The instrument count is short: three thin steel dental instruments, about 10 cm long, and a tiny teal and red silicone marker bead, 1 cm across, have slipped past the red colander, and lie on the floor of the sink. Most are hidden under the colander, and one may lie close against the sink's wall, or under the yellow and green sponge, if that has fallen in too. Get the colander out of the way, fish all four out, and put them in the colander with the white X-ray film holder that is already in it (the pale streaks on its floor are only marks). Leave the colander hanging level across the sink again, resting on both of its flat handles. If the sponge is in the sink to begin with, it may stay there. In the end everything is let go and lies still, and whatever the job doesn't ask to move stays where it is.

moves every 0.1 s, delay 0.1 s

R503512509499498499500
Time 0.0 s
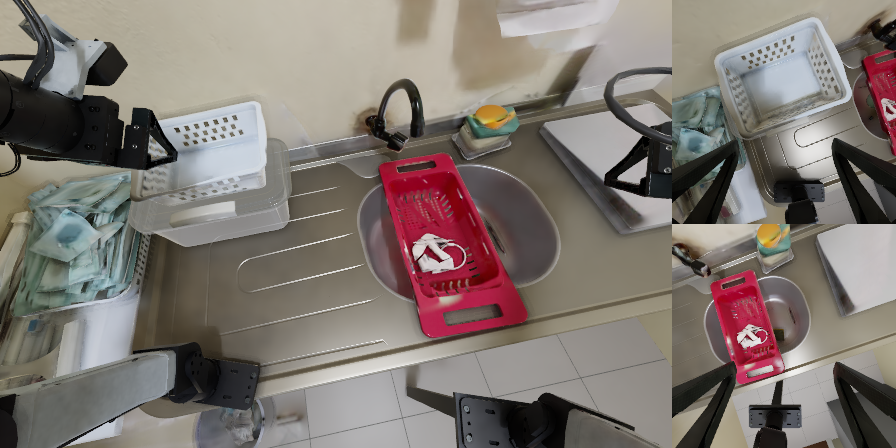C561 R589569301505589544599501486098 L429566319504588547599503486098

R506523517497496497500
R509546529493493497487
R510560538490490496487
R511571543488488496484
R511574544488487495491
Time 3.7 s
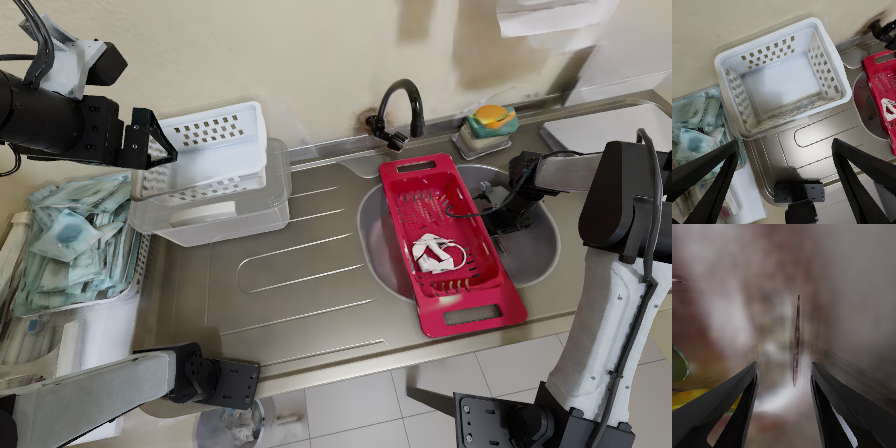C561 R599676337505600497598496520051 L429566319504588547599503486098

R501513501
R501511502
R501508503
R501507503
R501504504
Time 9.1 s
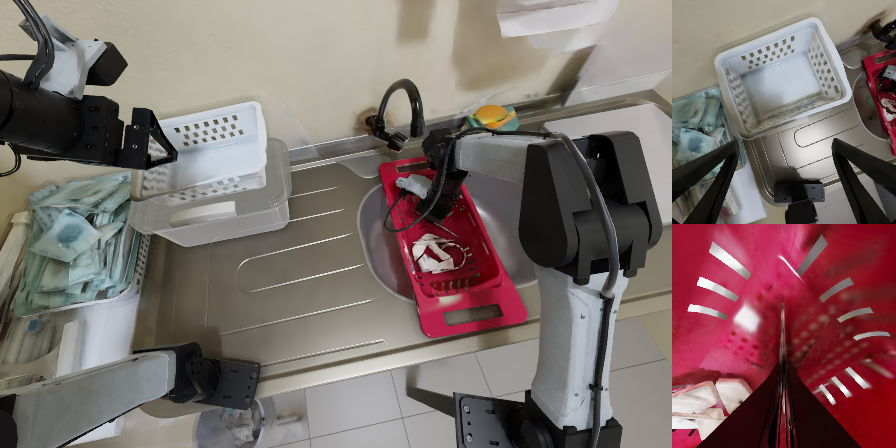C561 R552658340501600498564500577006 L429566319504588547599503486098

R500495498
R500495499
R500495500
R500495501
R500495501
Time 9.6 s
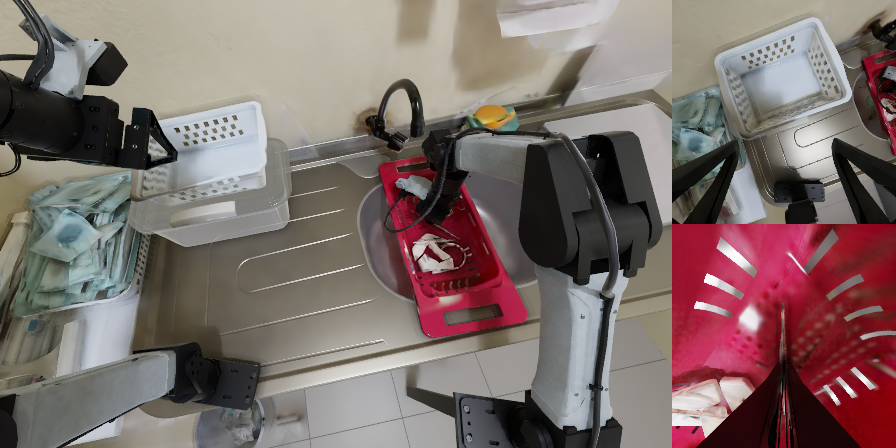C561 R552658339501600497564502577006 L429566319504588547599503486098

R500495502
R500495502
R500496502
R500497502
hold
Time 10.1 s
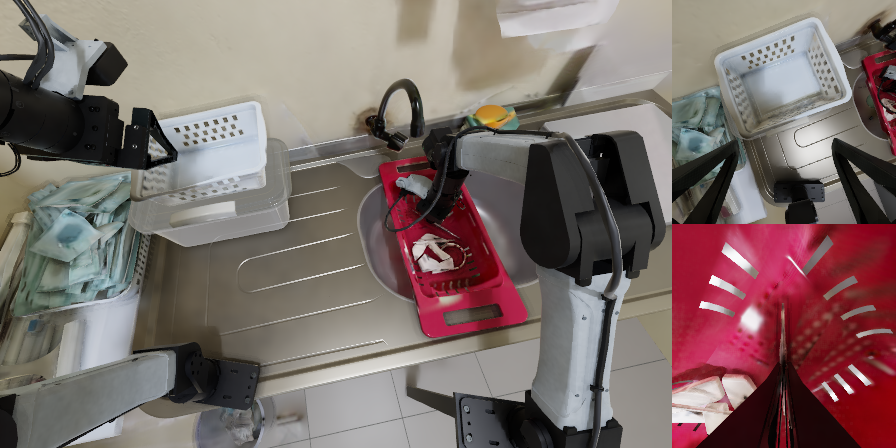C561 R552657339501600498564501577006 L429566319504588547599503486098

hold
hold
R500500500500500500517
R500500500500500500517
R500499500500500500513
R500498500
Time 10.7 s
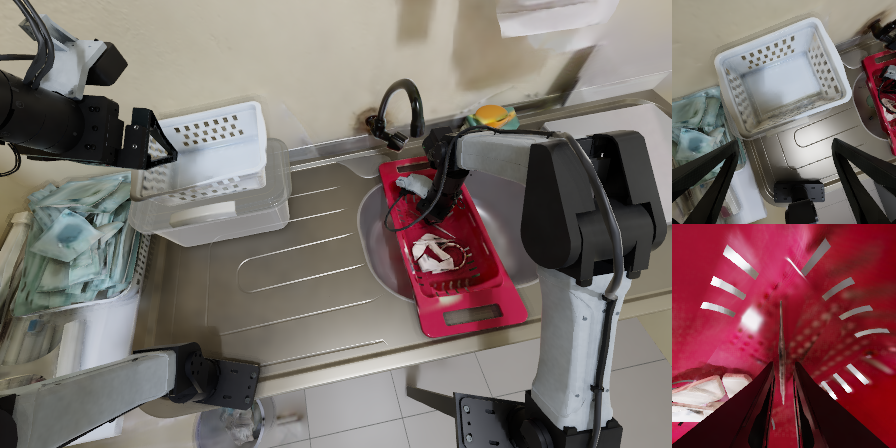C561 R552657339501600498564501577021 L429566319504588547599503486098

R498484504509505502500
R495469508518509503500
R493446507529516506500
R490429512538521507500
R484434502538527506500
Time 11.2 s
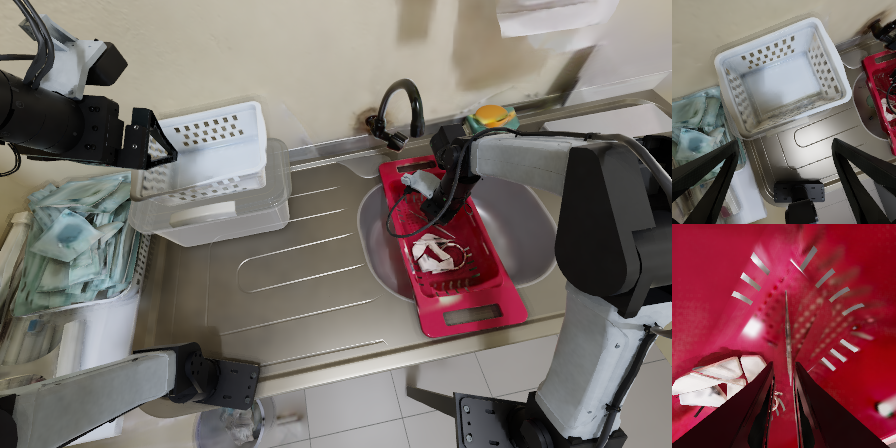C561 R552644334498599515571490570021 L429566319504588547599503486098

R479445494534532504500
R468472479521537499514
R462493466510541496514
R464504466504539495514
R472509464501537495507
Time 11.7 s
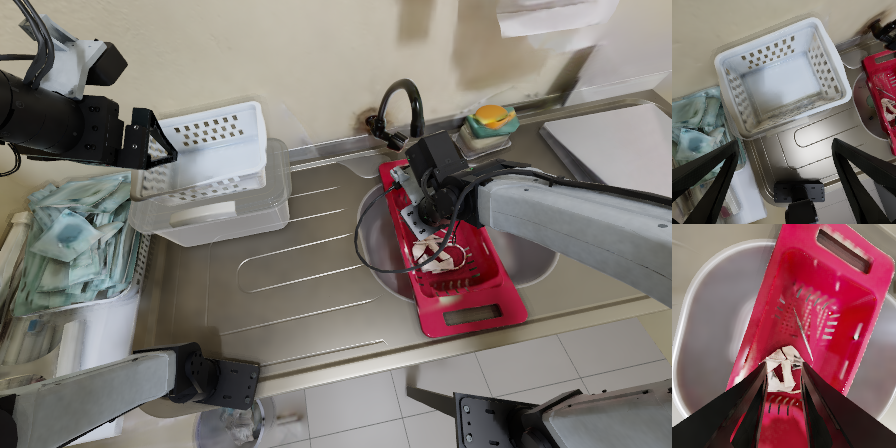C561 R534630322507592538588476541038 L429566319504588547599503486098

R485508476501530495507
R488507487502523495500
R496506498503516496500
R500505503503511496500
R503505506503508497500
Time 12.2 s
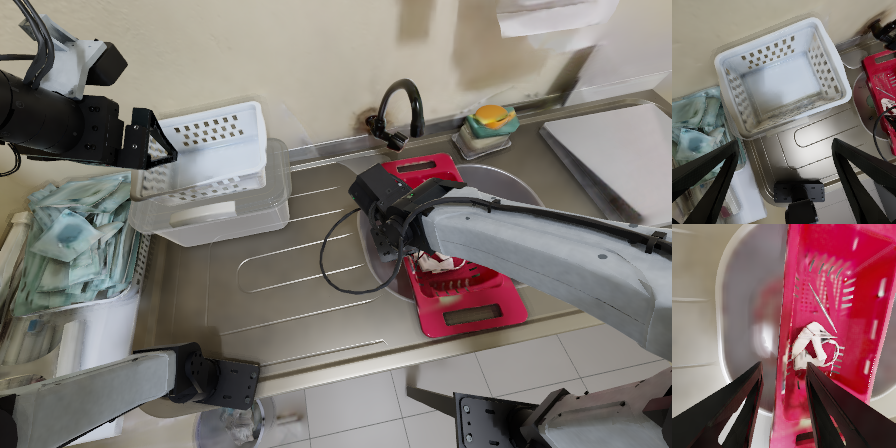C561 R527630313517592535594474521044 L429566319504588547599503486098

R503505508503506497500
R502505509503504497500
R501505509503504497500
R501504508502503498500
R500501506
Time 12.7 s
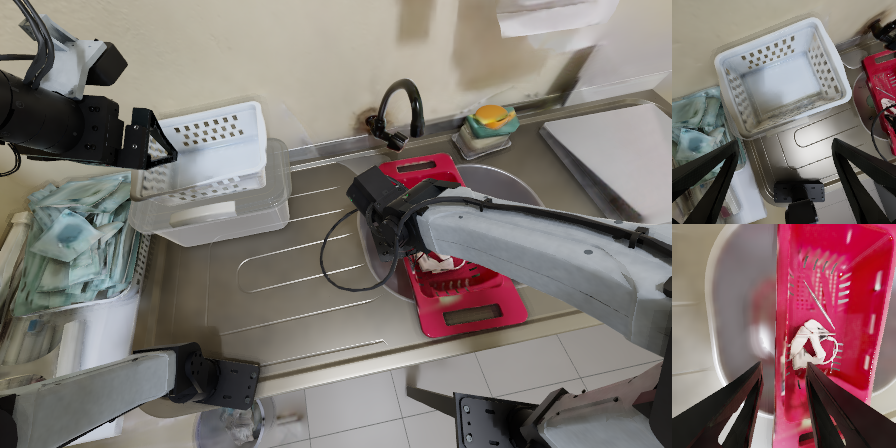C561 R528632314521592534594472517044 L429566319504588547599503486098

R499499504
R499499502
hold
hold
hold
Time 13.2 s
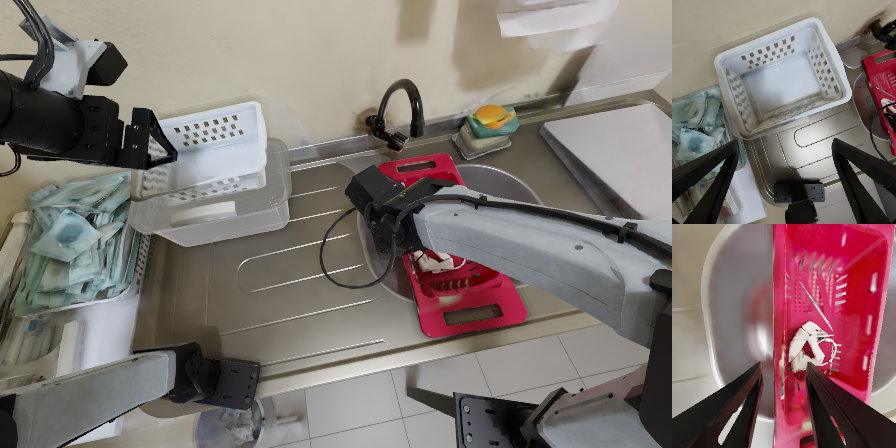C561 R528631315522591535595471515044 L429566319504588547599503486098

R501513505
R503526510
R506535514
R509539513
R510534511
R508529510
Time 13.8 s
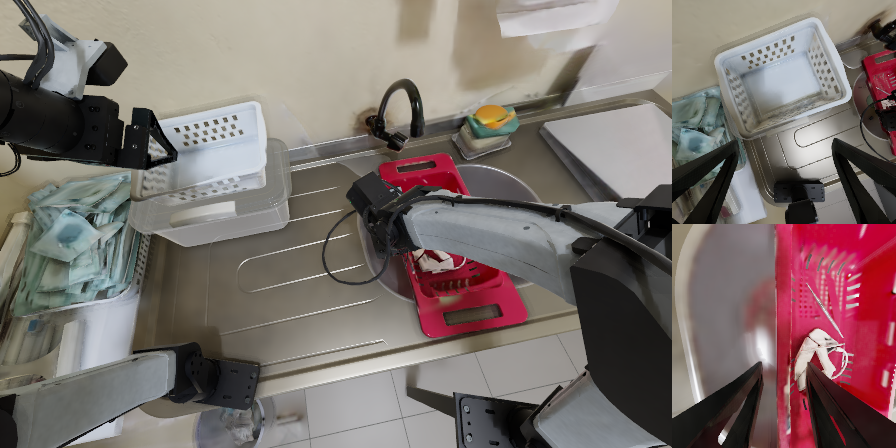C561 R529643319523591535595471514044 L429566319504588547599503486098

R505519506
R503511502
R502506498
R503505497
R504506495498498500500
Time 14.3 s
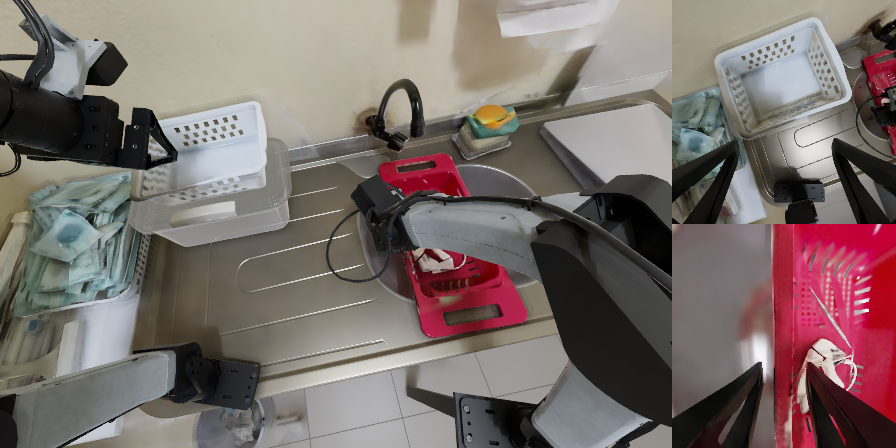C561 R530646322522590537595471514044 L429566319504588547599503486098

R504506495497498500500
R503505495497499500500
R501502497
R500502497
R500502497
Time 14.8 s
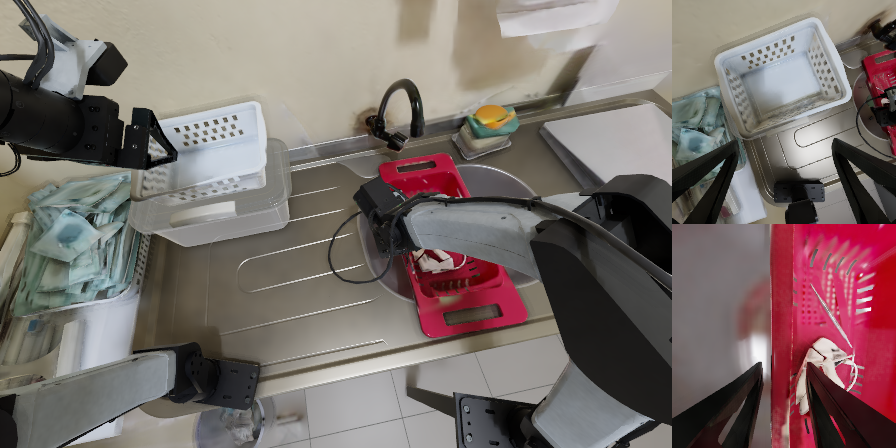C561 R530647321521591536595472515044 L429566319504588547599503486098

R501501498
hold
hold
R501500499500500499460
R501500499500500499460
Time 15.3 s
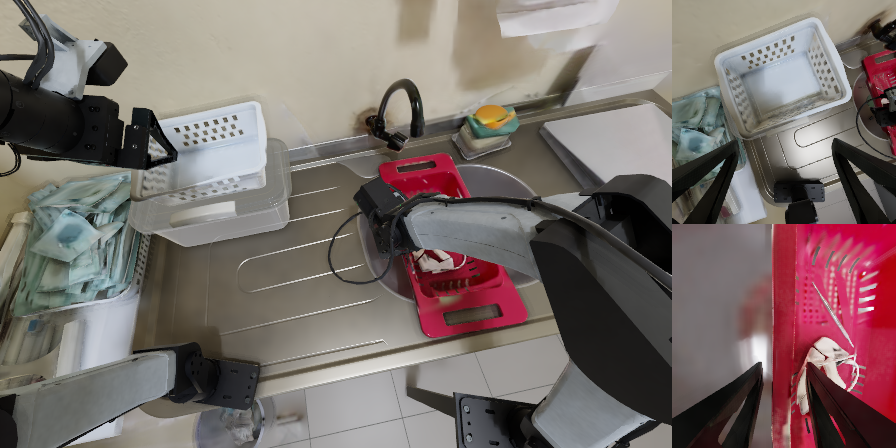C561 R530647321521591536595472516024 L429566319504588547599503486098

R501501499500500499476
R499501499500500500488
R499501499500500500488
R499501499500500500488
R505491497498499497490
R512482494495499494490
R514473495495498493490
R517464494494497492490
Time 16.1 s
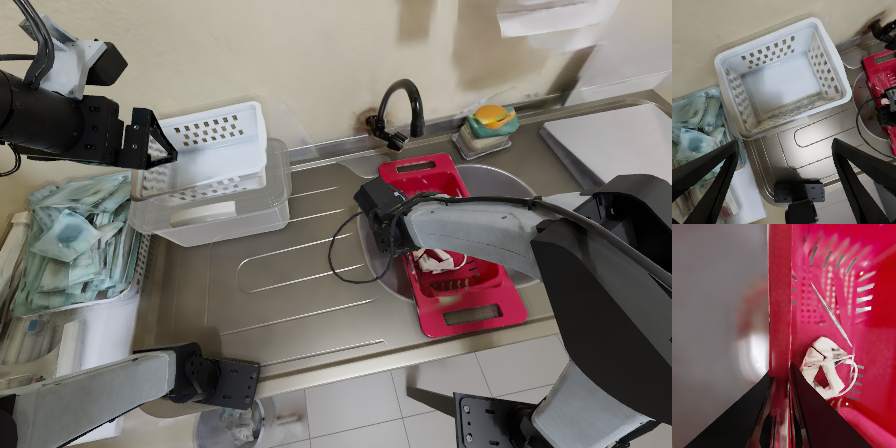C561 R531646321523591534594470516012 L429566319504588547599503486098

R519460495492497493490
R519457497492498494490
R517457497494498496490
R516457496496499497490
R513463487
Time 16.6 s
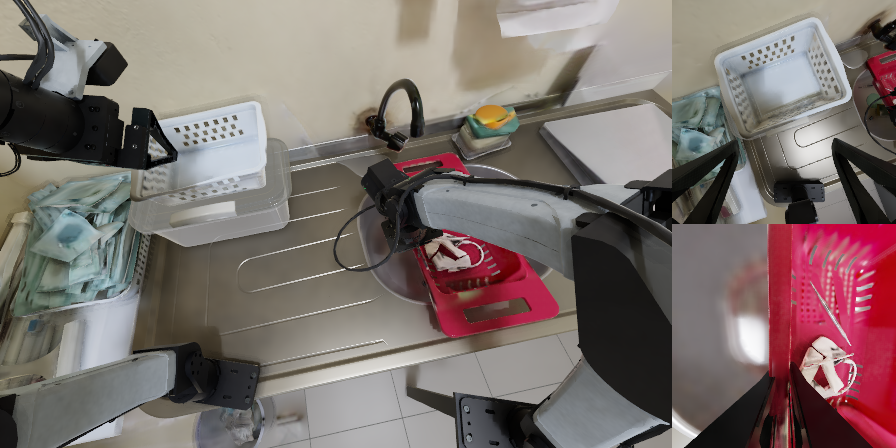C561 R537639318527594522592468522012 L429566319504588547599503486098

R510467481503499499490
R511469477505499499490
R516471473505499499490
R521463486508497499490
R527455498510496500490
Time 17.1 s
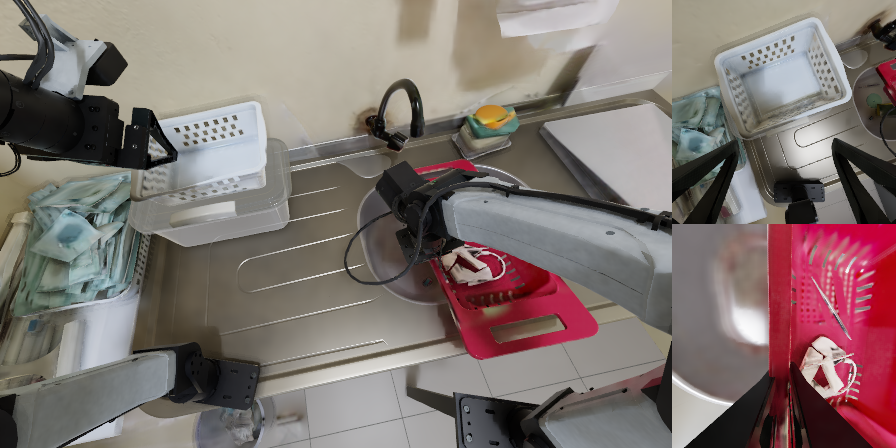C561 R543632307527594520592469523012 L429566319504588547599503486098

R541455513513496500490
R555461522514496500490
R567472524513495499490
R570479526513494499490
R569481530512493499490
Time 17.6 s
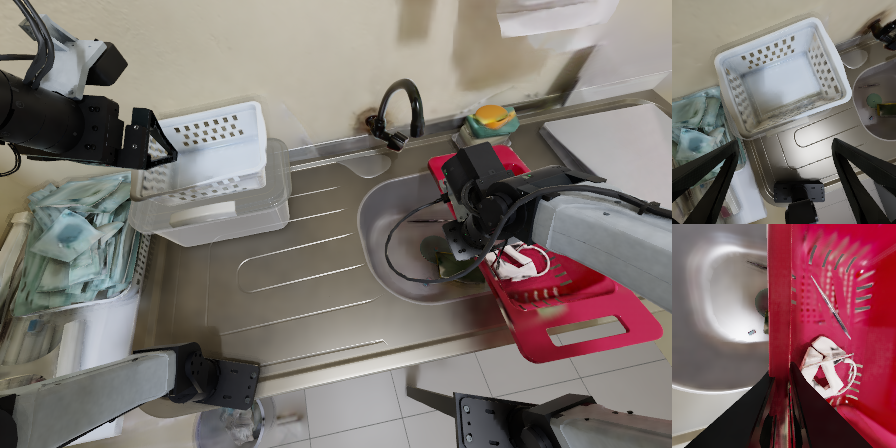C561 R565625309524594526593470520012 L429566319504588547599503486098

R568480534512492498490
R568479536512492497490
R569480537512492497490
R564482538512493496490
R558481541513494496490
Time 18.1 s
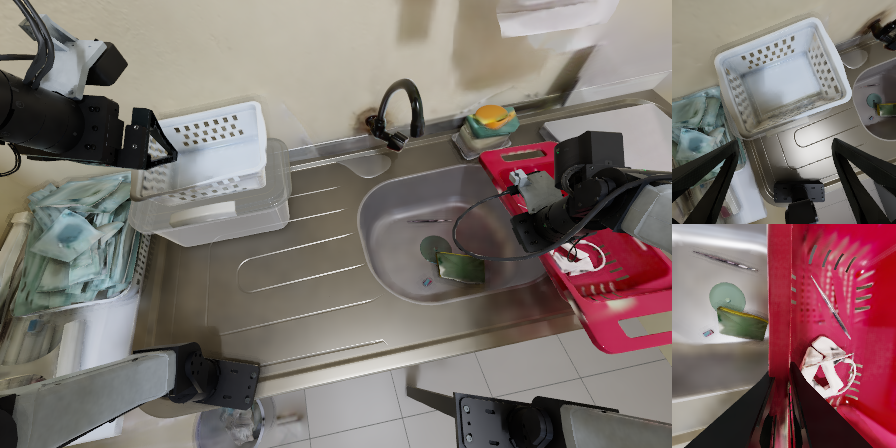C561 R593627313521594526595474518012 L429566319504588547599503486098

R543487539513494497490
R531495535512495499490
R518500529511496499490
R511504522509497500490
R506507516506498500490
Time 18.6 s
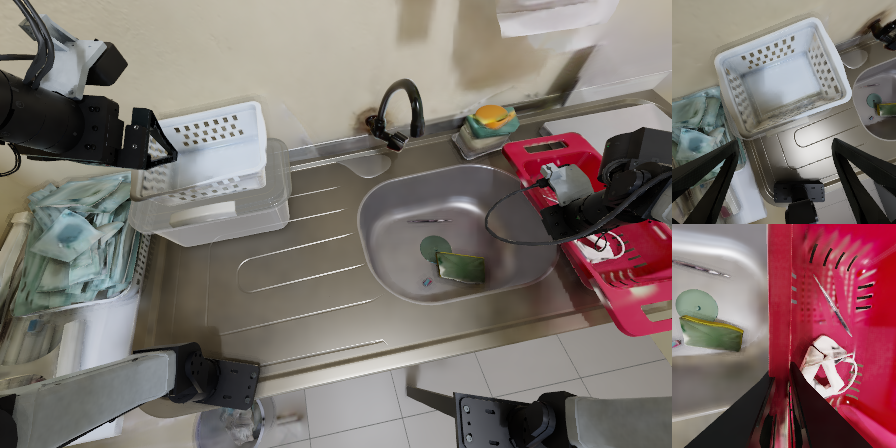C561 R605630320520592532595473518012 L429566319504588547599503486098

R503511510504498500490
R501508506503498500490
R500506503
R499504503
R499504503
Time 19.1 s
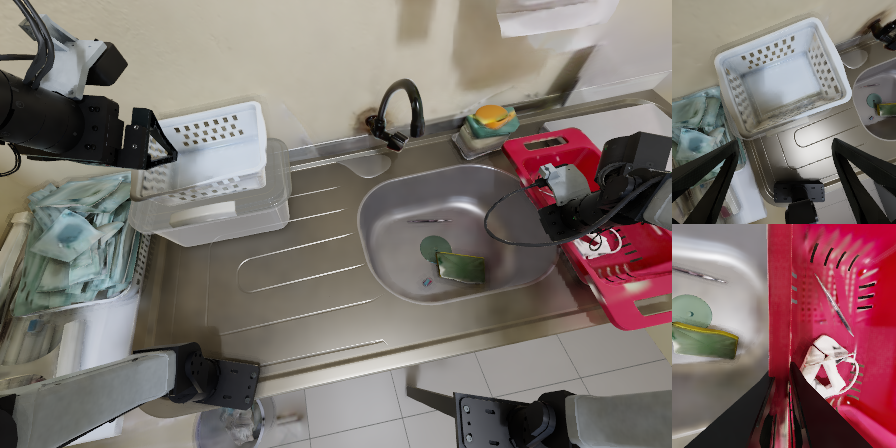C561 R606632322521591535594471519012 L429566319504588547599503486098

R499504503
R499504503
R499504503
R499504503
R499504503501499501532
R499503503501499501532
R499502503501499502525
R500496505
R497482497501500501500
R493470488500500501500
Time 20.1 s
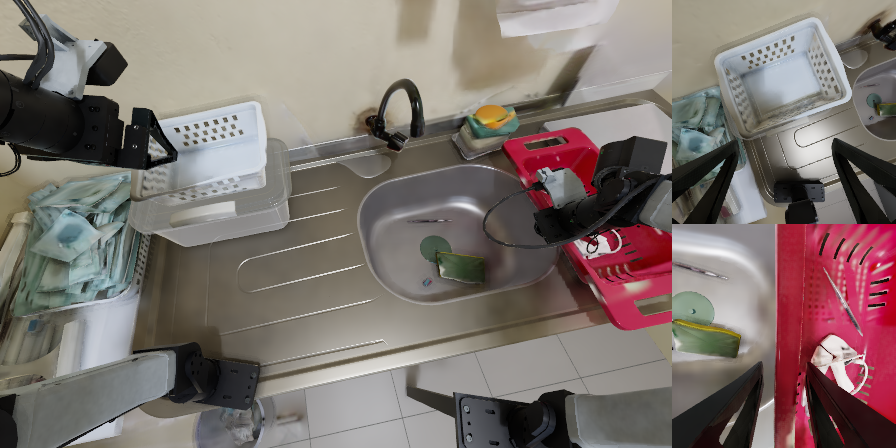C561 R605634321519593533594474520043 L429566319504588547599503486098

R489453482500499500500
R487436482502498499500
R477441497501486499500
R469454511498474499500
R456474525494461499492
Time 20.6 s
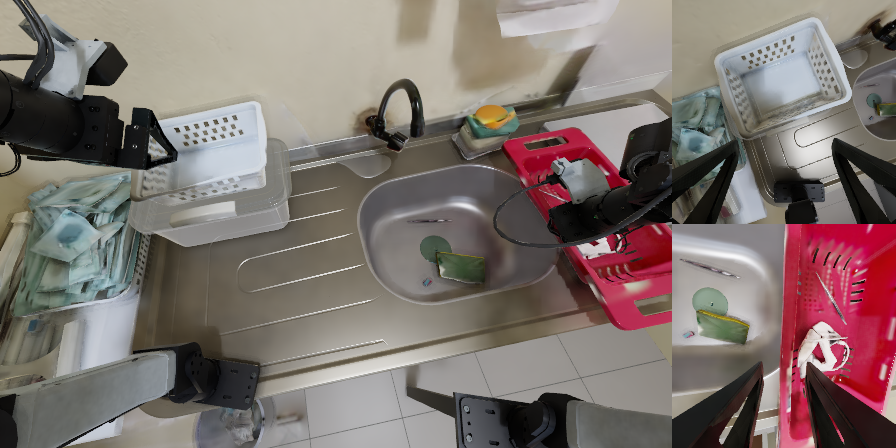C561 R600618317516593534592474528043 L429566319504588547599503486098

R448487531491454500492
R449501534490452499490
R451508533491452499494
R453521531494456498500
R453532531496461497500
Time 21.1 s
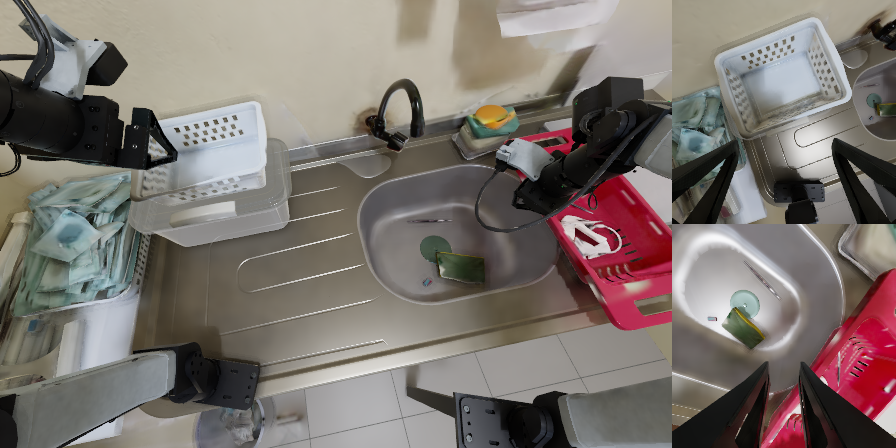C561 R582621331499596526561480576031 L429566319504588547599503486098

R454548527497464496500
R457557528499467496500
R461562527500469496500
R464565526500470497500
R470561528501475497500
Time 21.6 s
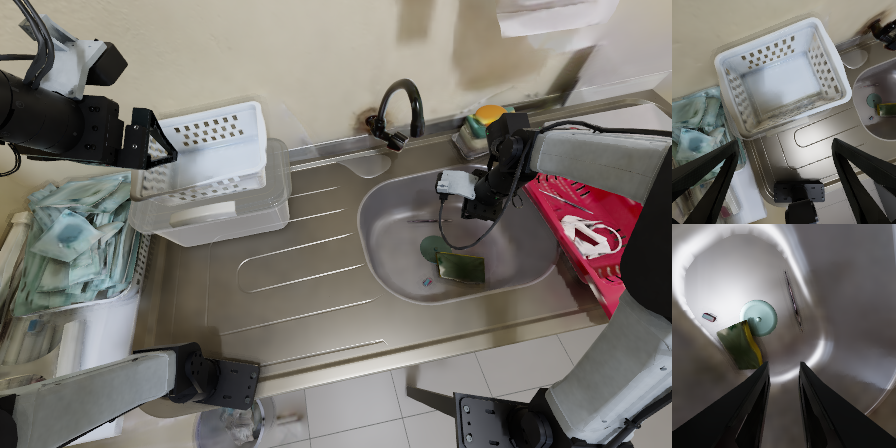C561 R566649337494599514524488596031 L429566319504588547599503486098

R475554532502479498500
R482543538504484499500
R487537540504487499500
R490527533503491499500
R491520525502493500500
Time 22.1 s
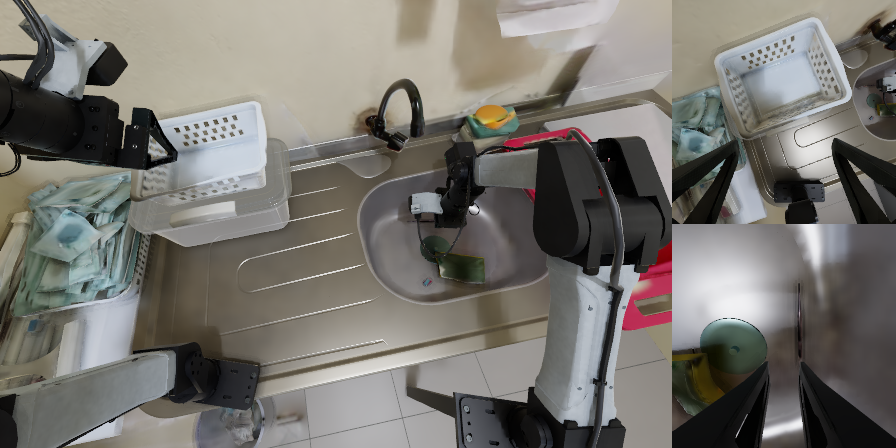C561 R561672347493599511504489599031 L429566319504588547599503486098

R492508514501495500500
R493500510501497500500
R494495506
R494495505
R494496504
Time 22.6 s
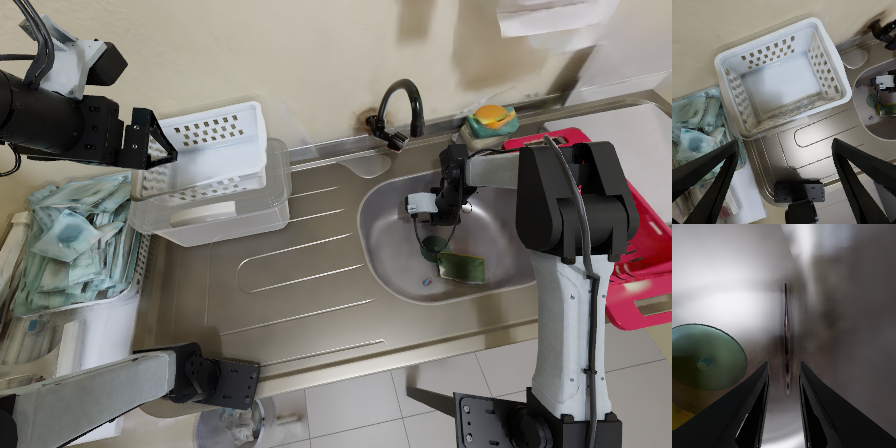C561 R561675350493599512502488599031 L429566319504588547599503486098

R494496504
R495497503
R496499500
R499501497
R500502496
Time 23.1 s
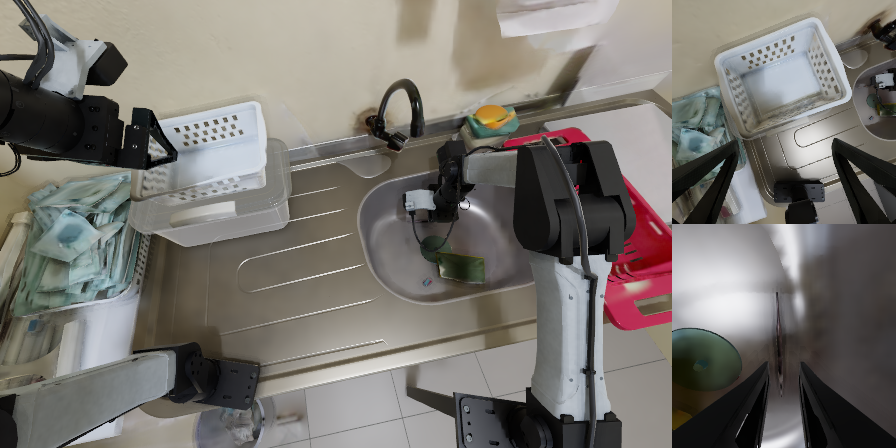C561 R559674351493599513500487599031 L429566319504588547599503486098

R500501497
hold
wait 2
R500505499
R499509499
R499514499
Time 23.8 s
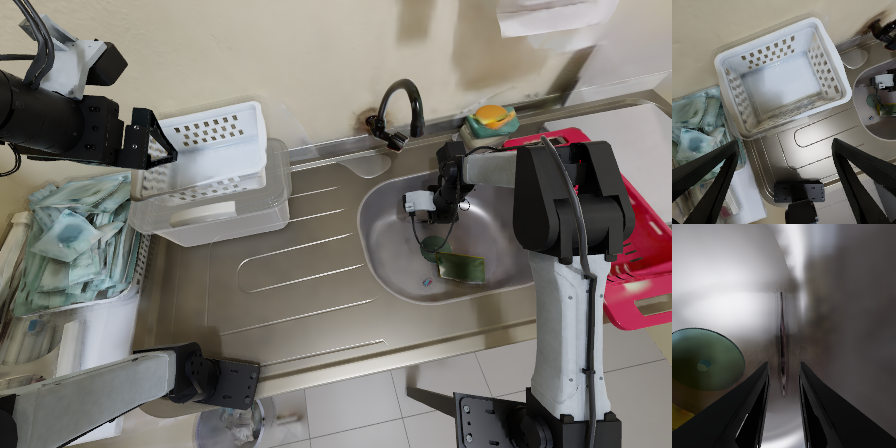C561 R559675351493599511500489599031 L429566319504588547599503486098

R498516500
R498513502
R498509504
R498506505
R498505505
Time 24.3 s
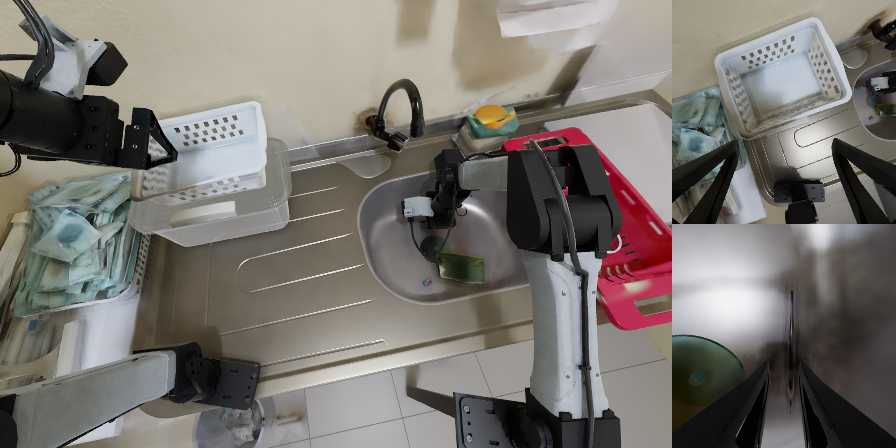C561 R559680349493599510500490600031 L429566319504588547599503486098

R499504505
R499504505
R498504505
R498504505
R499504505
R498504505
R499504505
R499504505
R498504505503500500469
R498504505503500500469
R499502504502500500488
R499502504
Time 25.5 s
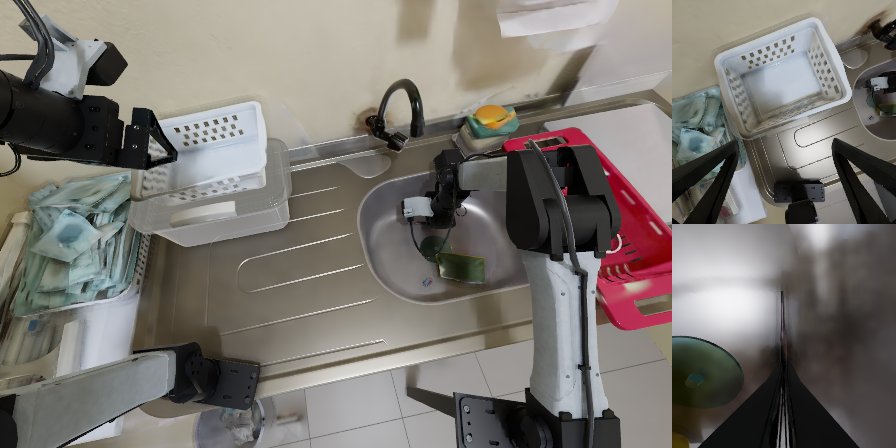C561 R559680350493599510500490599005 L429566319504588547599503486098

R499502503
R499502503
R499502503
R499502503
R499502503
R499502502
R499502501
R499502500
R500502499
